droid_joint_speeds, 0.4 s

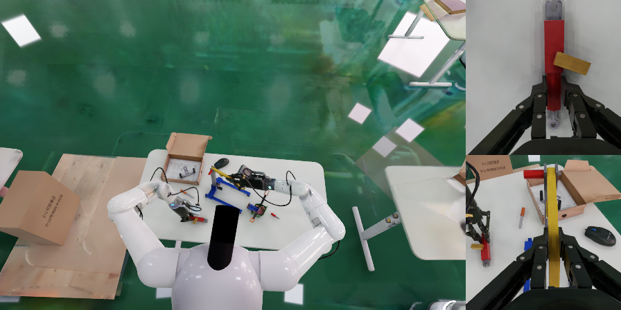R joints 93 -41 -59 81 -66 -50 35, 495 -14 263, 35 79 -51, 91 -41 -1, 12. L joints -106 48 100 -75 83 58 -20, 345 202 15, -3 -25 -97, -99 14 0, 18. Camera -116 -36 1495, 52 0 -85, 3 -100 1

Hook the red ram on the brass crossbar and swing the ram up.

[0.00, 0.00, 0.00, 0.00, 0.00, 0.00, 0.00, 1.00, -0.25, -0.18, -0.04, -0.08, -0.14, 0.25, -0.12, 0.95]
